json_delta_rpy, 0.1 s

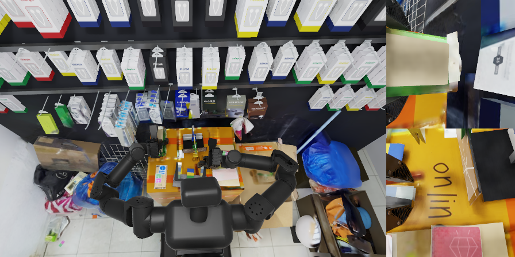R 333 -50 25, 12 25 -96, -5 -96 -26, 35. L 512 246 45, 61 5 -79, 7 -100 -1, 95. Camera -81 25 1275, 48 -1 -88, -1 -100 0

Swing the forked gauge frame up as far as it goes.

{"right": {"grip": 0.27}, "left": {"position": {"x": -0.1, "y": 0.1, "z": -0.4}, "grip": 0.50}}
